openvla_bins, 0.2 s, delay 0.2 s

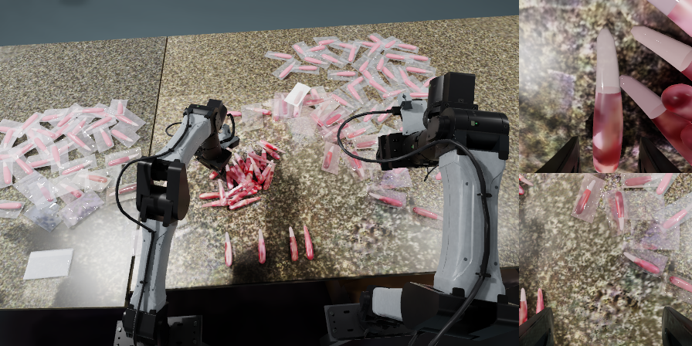R 289 -38 673, -2 8 100, 100 -8 3, 69. L -138 -14 1011, 2 53 85, 83 46 -31, 39. Camera 871, -3 -53 -85

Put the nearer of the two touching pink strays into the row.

128 128 128 128 128 128 183 128 128 128 127 128 128 103
